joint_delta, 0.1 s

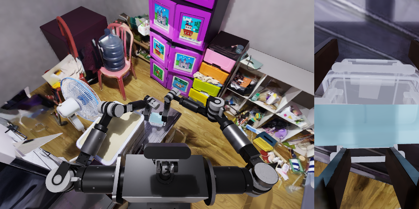R joints -11 108 -7 -32 87 79 -26, 551 -45 86, 0 0 -100, 97 -23 0, 29. L joints -11 111 64 -50 -154 54 -120, 583 102 44, 0 0 -100, 98 -20 0, 60. Camera -146 41 1333, 56 -1 -83, 0 -100 1

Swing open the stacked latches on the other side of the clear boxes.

R500500500500500500499471 L494507529501463498519492
